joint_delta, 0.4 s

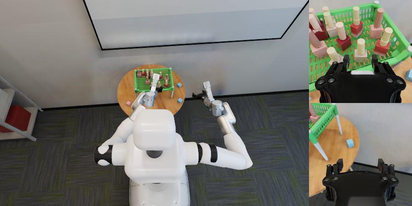R joints 1 52 -5 -107 51 38 2, 510 -325 186, 79 23 -56, 28 -96 0, 71. L joints -30 3 37 -88 -39 51 35, 572 -23 188, 78 -22 -59, -27 -96 1, 40. Camera -194 -13 1340, 48 1 -88, -1 -100 -2

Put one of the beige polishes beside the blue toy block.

L492497503509497501503499
